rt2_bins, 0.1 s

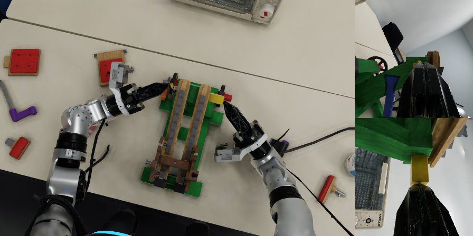R 375 -96 114, 59 76 29, -50 5 86, 0. L 386 45 121, 48 -84 26, -43 3 90, 0. Camera 143 -40 808, 25 6 -97, 23 -97 0

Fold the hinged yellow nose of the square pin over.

0 128 128 128 128 128 128 255 129 127 129 128 128 128 255
